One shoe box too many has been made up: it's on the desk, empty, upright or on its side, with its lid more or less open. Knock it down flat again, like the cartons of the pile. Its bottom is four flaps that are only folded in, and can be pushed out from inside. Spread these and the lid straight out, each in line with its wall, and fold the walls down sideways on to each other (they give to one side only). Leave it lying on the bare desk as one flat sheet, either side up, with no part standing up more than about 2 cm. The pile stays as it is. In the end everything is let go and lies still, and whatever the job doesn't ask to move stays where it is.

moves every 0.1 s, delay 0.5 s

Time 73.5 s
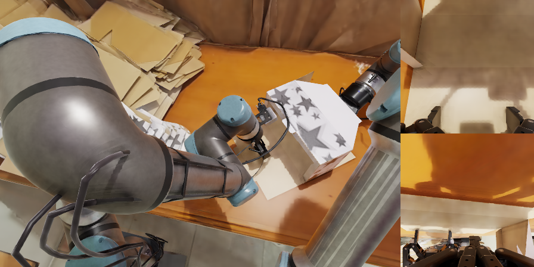C561 R584681345428542444562500421000 L536694343532594514539501408088

R515502483500493500500 L499502499
R517502483500493500500 L499502499
R518501483500493500500 L499502499
R519501483500493500500 L499502499
R515501486500495500500 L499502499
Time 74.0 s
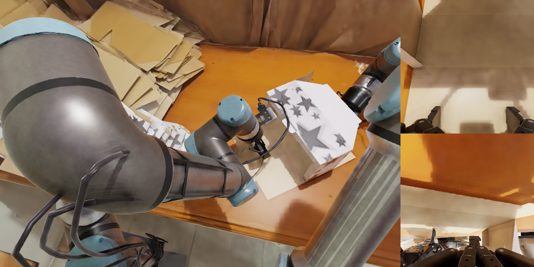C561 R585681338435542436570500429000 L536694343532594514539501408088

R515502487500496500500 L499502499
R515502488 L499502499
R516502489 L499502499
R515502489 L499502500
R515502490 L499502500
